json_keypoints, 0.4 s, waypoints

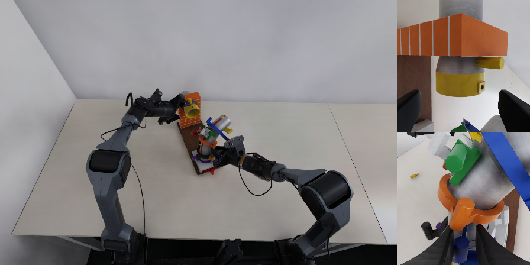R 345 -14 134, 57 71 -42, 65 -70 -30, 21. L 502 130 198, 50 -60 -63, 24 -60 76, 75. Camera -117 41 929, 57 2 -82, 3 -100 0
{"right": {"points": [276.5, -99.2, 184.5, 331.4, 0.0, 140.3, 357.9, -28.4, 128.1]}, "left": {"points": [442.1, 201.7, 272.9, 513.3, 101.4, 234.1, 490.3, 158.1, 161.5]}}

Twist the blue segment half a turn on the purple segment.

{"right": {"points": [258.7, -100.0, 180.2, 325.6, -8.4, 136.3, 349.3, -38.6, 127.1]}, "left": {"points": [442.2, 201.7, 273.2, 513.4, 101.3, 234.5, 490.5, 158.2, 161.7]}}
